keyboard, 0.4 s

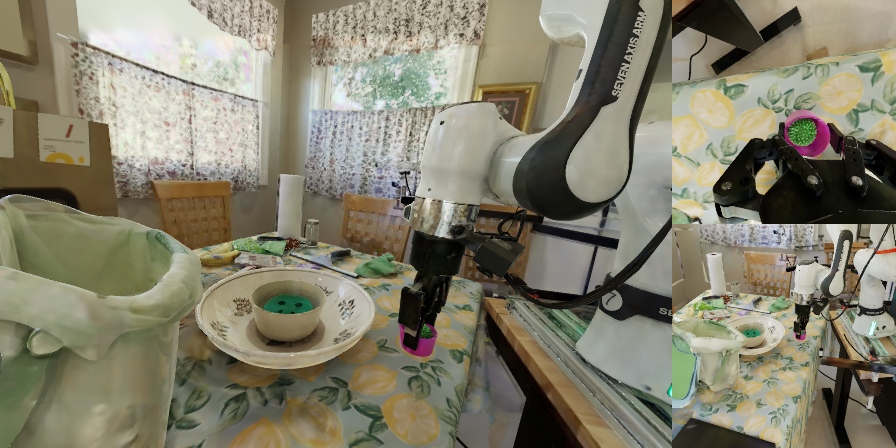R 155 249 388, -3 100 0, -65 -2 -76, 59. Camera 326, 2 20 98, 100 -8 0

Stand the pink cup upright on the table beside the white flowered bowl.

> a34 r1 s34 x40
